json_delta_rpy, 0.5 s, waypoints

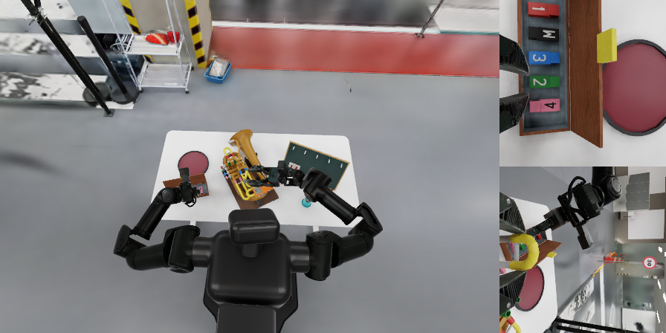R 400 39 285, 13 96 -24, 99 -14 0, 45. L 386 338 59, 36 9 -93, 25 -97 1, 25. Camera -147 -10 1415, 47 3 -88, 5 -100 -1

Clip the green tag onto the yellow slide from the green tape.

{"right": {"rotation": {"roll": 0.0, "pitch": 0.1, "yaw": 0.0}, "grip": 0.33}, "left": {"position": {"x": 6.2, "y": 4.4, "z": -13.2}, "rotation": {"roll": 0.2, "pitch": -0.1, "yaw": 0.5}, "grip": 0.27}}
